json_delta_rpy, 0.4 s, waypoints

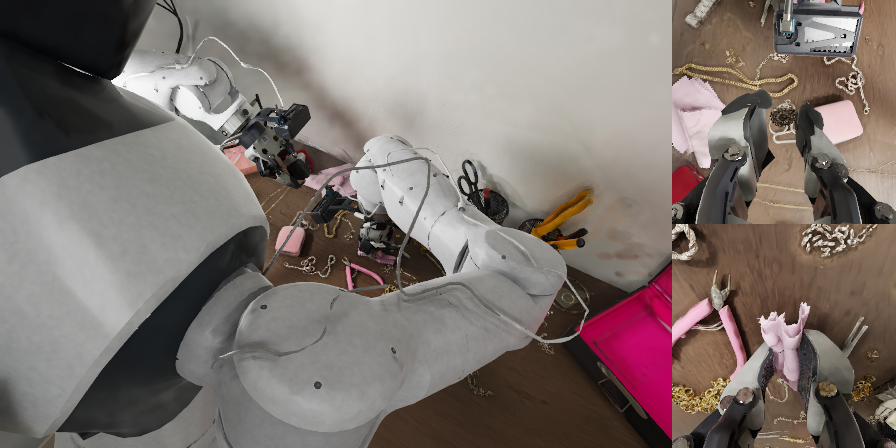R 400 -69 21, -2 2 -100, 99 11 -2, 17. L 391 110 129, 13 -78 -62, -99 -16 0, 17. Camera -79 -331 846, 48 35 -80, 60 -80 0

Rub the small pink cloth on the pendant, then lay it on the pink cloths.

{"right": {"position": {"x": 3.0, "y": 9.1, "z": 46.9}, "rotation": {"roll": 21.1, "pitch": 1.5, "yaw": 0.1}, "grip": 0.02}, "left": {"position": {"x": -1.0, "y": -18.5, "z": 18.3}, "rotation": {"roll": -5.0, "pitch": -0.9, "yaw": 0.6}, "grip": 0.02}}
